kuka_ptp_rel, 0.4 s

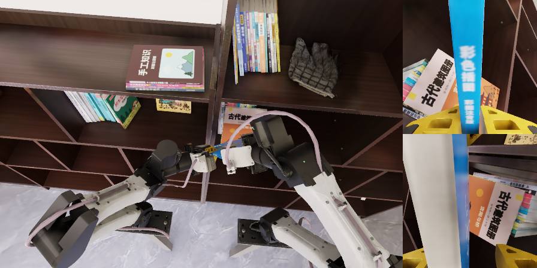R joints 34 51 62 -65 5 -79, 193 -104 327, 53 27 -81, 75 29 59, 37. L joints -34 55 10 31 27 42, 209 -10 247, 47 -86 -20, -77 -28 -58, 10. Camera -138 11 950, 51 3 -86, 9 -100 2

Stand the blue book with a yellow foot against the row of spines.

R: PTP_REL {A1 -0.05, A2 0.01, A3 0.27, A4 -0.42, A5 -0.04, A6 -0.29}
R: GRIP(36.2)
L: PTP_REL {A1 0.00, A2 0.00, A3 0.00, A4 0.00, A5 0.00, A6 -0.06}
L: GRIP(0.0)
